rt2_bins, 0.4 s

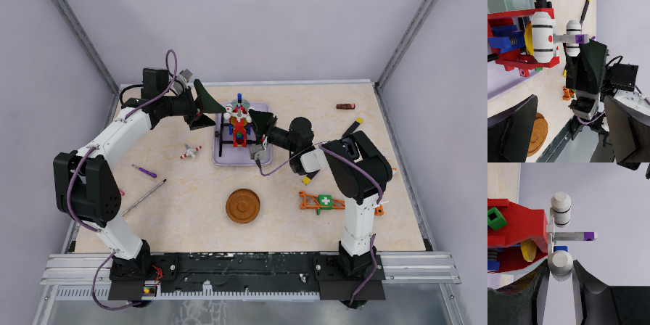R 446 -23 167, 42 90 3, -1 -3 100, 26. L 409 84 221, 40 -80 -44, -9 -52 85, 76. Camera -114 -18 855, 49 2 -87, 0 -100 -2

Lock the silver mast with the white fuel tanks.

0 130 127 128 129 128 145 255 128 128 128 128 128 128 32
